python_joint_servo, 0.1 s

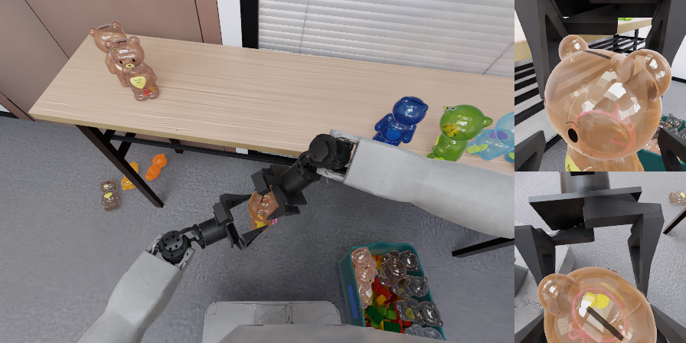R joints -49 -45 77 112 -18 -29 53, 389 37 734, -21 60 -77, 94 34 1, 75. L joints -22 31 -16 -112 18 -7 40, 378 59 700, 43 -90 -7, -90 -43 0, 89. Torso joints -453. Base. Camera 159 58 1321, 48 0 -88, 0 -100 0
right.servo_j([-0.848, -0.779, 1.343, 1.958, -0.313, -0.512, 0.928])
right.gripper.move(0.075)
left.servo_j([-0.386, 0.540, -0.276, -1.947, 0.319, -0.117, 0.698])
left.gripper.move(0.089)
torso.move(-0.453)
base.move(0.000, 0.000, 0.000)

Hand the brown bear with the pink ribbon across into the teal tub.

right.servo_j([-0.848, -0.807, 1.366, 1.975, -0.277, -0.466, 0.933])
right.gripper.move(0.064)
left.servo_j([-0.462, 0.585, -0.198, -1.982, 0.362, -0.134, 0.699])
left.gripper.move(0.090)
